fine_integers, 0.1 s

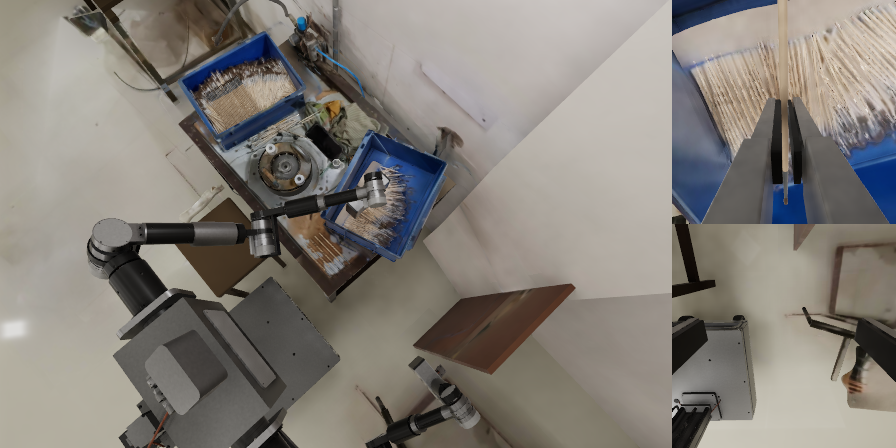R 398 -429 127, 1 0 -100, -1 -100 0, 82. L 634 120 150, 0 2 -100, 100 6 1, 3. Camera 307 -102 1459, 15 18 -97, 75 -66 0
39809,-42870,12697,31399,-119,87,8200,63441,11969,15048,-21439,-22794,-301,311

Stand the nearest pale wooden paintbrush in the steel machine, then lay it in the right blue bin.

39809,-42866,12698,31400,-105,88,8200,64354,9882,11979,-19811,-25316,1110,48
